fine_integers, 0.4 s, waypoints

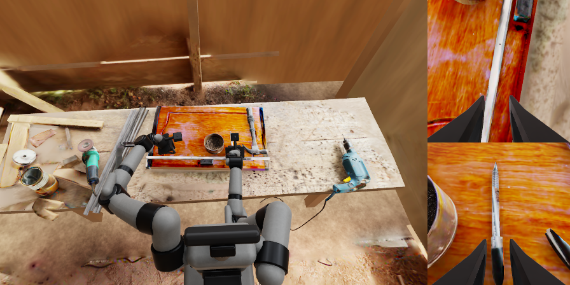R 572 -113 48, 73 0 -69, 0 -100 -1, 25. L 525 211 138, 6 -44 -90, -99 -12 -1, 27. Camera -109 20 1234, 52 -2 -85, -5 -100 -1
57185,-11296,4778,-28783,66,-12441,2507,52463,21108,13781,20930,-18617,4914,2666

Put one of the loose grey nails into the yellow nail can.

55722,-12831,7937,-29028,-2450,-11745,2596,52459,21086,13768,20927,-18624,4913,2786
